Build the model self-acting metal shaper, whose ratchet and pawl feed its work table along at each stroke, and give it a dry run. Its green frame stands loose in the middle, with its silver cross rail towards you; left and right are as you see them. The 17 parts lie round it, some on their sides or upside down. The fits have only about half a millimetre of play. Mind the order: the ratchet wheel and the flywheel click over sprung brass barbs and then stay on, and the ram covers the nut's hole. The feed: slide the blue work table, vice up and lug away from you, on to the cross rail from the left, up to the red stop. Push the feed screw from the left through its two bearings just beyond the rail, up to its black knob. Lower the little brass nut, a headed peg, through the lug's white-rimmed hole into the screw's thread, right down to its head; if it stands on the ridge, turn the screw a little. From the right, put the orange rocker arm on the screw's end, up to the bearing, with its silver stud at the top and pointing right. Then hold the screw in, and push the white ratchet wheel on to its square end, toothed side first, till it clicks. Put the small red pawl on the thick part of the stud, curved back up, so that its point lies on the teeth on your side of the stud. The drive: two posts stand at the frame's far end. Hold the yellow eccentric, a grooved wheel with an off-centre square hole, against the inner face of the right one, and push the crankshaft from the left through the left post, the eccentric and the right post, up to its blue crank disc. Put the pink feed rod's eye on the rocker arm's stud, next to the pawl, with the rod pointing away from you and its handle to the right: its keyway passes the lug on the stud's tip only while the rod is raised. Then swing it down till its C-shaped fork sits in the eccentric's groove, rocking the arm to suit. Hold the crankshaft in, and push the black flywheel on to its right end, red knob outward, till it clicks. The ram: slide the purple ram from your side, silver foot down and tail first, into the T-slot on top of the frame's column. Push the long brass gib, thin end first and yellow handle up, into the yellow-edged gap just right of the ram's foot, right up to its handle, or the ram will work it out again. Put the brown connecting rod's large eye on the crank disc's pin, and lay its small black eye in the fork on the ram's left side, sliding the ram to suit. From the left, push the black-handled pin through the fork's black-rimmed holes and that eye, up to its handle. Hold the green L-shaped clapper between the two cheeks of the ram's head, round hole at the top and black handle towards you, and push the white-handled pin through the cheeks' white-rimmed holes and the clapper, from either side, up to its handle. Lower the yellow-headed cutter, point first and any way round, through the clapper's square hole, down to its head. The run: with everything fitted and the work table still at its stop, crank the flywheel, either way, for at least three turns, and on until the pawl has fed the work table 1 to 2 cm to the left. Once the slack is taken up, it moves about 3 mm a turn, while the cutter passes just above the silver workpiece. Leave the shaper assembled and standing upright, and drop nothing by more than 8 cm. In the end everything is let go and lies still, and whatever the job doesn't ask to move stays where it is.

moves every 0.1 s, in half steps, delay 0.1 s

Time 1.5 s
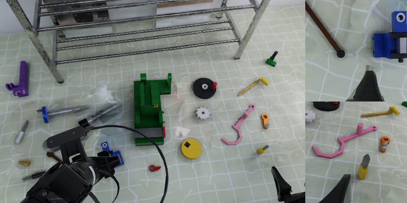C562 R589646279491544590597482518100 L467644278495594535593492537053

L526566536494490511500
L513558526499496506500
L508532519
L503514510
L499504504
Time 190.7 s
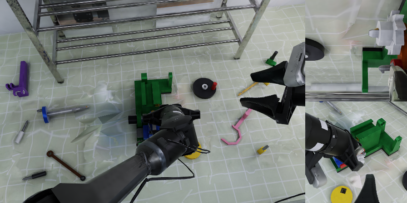C562 R551607308428558539546497589060 L513649318495578563400501491008

L501502504
L501502504
L503502504
L503502504
hold
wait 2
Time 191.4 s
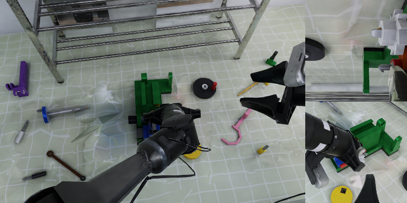C562 R551607308428558539546497589060 L513650319495578563400501491008

hold
L500500500502500500514
L500500500502500500509
hold
hold
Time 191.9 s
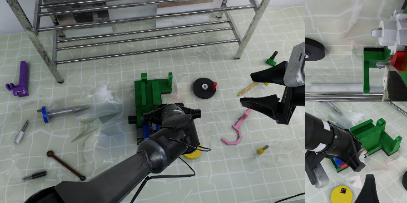C562 R551607308428558539546497589060 L513650319495578563400501491017

hold
hold
hold
hold
hold
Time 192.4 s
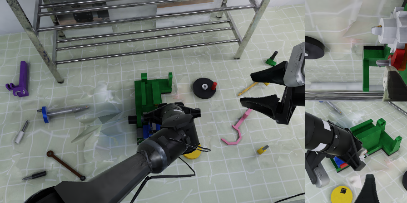C562 R551607308428558539546497589060 L513649320495577564400501491017

hold
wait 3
L501492494
L502484488
L501470476
L502458466
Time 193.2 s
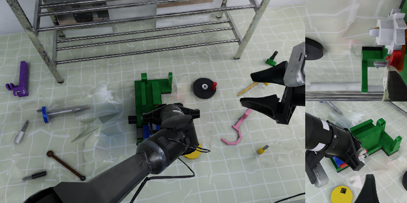C562 R551607308428558539546497589060 L513649319495577564400501491017

L499456462498496498500
L493460461497492496500
L475476477492480487504
L461490489490468481500
L441498500488452470509
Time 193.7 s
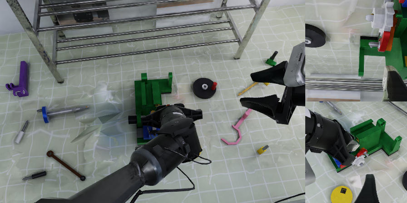C562 R551607308428558539546497589060 L512641314495577564401505486019

L427500507487440464507
L416500507485430460511
L413500505486424456509
L415502501486422454512
L418504497486420452508
